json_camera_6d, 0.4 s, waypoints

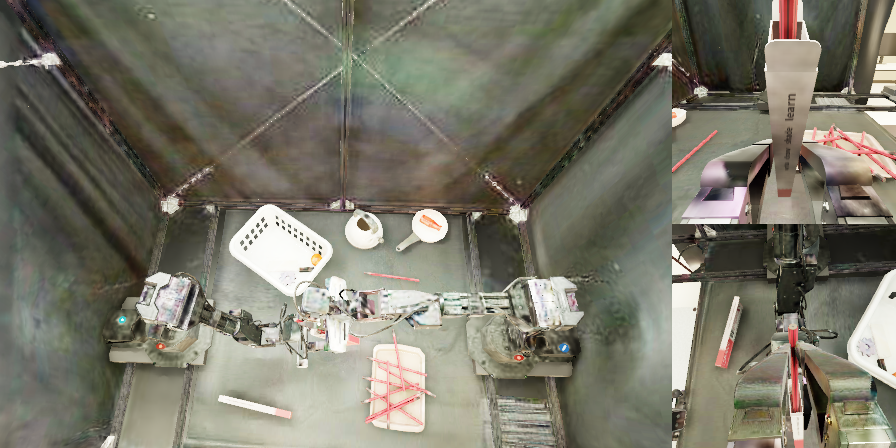R -71 215 891, -77 28 57, 1 -89 45, 3. L 5 298 1070, 100 1 5, 1 90 -43, 16. Camera 1234, 0 -44 -90
{"right": {"position": [-0.071, 0.215, 0.891], "rotation": [-0.639, -0.354, -0.683, 0.010, -0.892, 0.453], "gripper": 0.003}, "left": {"position": [0.005, 0.298, 1.070], "rotation": [0.050, -0.435, -0.899, 0.011, 0.901, -0.435], "gripper": 0.016}}

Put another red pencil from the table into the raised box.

{"right": {"position": [-0.044, 0.254, 0.965], "rotation": [-0.642, -0.352, -0.681, 0.011, -0.892, 0.451], "gripper": 0.000}, "left": {"position": [0.006, 0.298, 1.071], "rotation": [0.052, -0.434, -0.899, 0.011, 0.901, -0.434], "gripper": 0.000}}
